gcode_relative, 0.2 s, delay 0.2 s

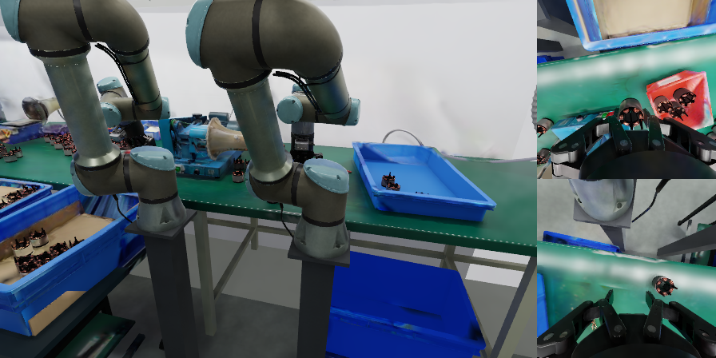R 246 -152 87, 1 0 -100, -13 99 0, 67. L 282 473 112, 37 -6 -93, 17 98 0, 50. Camera -747 -286 519, 89 22 -40, 24 -97 0

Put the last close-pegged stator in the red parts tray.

T1 G91 G1 X-4.5 Y27.6 Z-3.3 A0.0 B0.0 C0.0 S66.7
T2 G91 G1 X2.7 Y36.4 Z-2.7 A0.1 B-0.1 C7.4 S36.7
